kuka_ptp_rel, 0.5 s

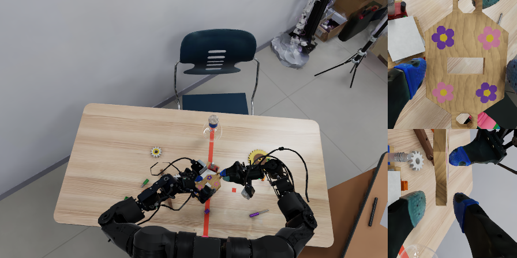R joints 41 37 -53 60 -56 -2 74, 293 -46 192, -10 91 -40, 14 41 90, 25. L joints -26 -44 51 109 -71 3 47, 254 11 187, 24 -68 -69, -64 -65 41, 76. Camera -28 50 1249, 44 3 -90, 9 -100 1

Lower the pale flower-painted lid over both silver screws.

R: PTP_REL {A1 1.86, A2 0.05, A3 -2.55, A4 -0.96, A5 1.95, A6 -0.75, A7 0.25}
R: GRIP(25.8)
L: GRIP(34.8)
